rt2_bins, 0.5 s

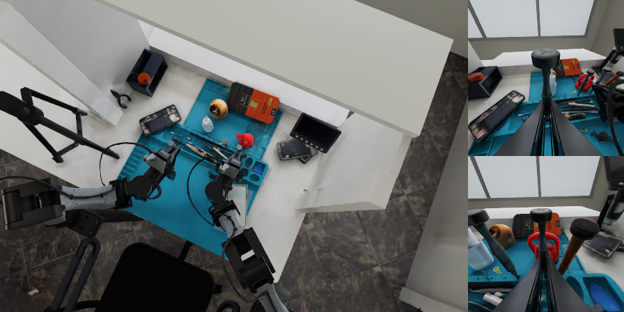R 442 -38 61, 100 0 -9, 0 -100 -2, 9. L 355 148 136, 97 -14 -18, -14 -99 1, 10. Camera 236 -111 1098, 18 8 -98, 42 -91 0

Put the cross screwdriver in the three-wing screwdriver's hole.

0 107 126 147 132 126 129 192 128 128 128 128 128 128 255
